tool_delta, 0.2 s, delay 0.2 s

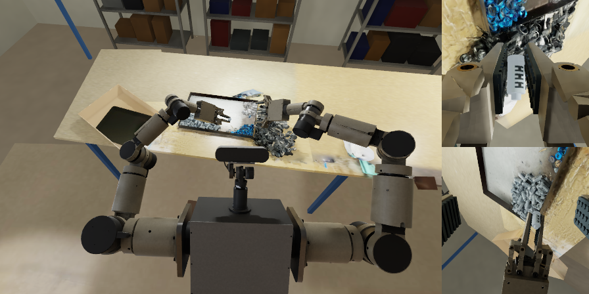R 145 787 708, -51 67 54, -7 59 -80, 76. L 13 866 737, 70 66 26, 16 -50 85, 12. Camera 1035, -2 83 55, 100 2 0

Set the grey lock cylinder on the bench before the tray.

R452531568496484515500 L500500500500500500495
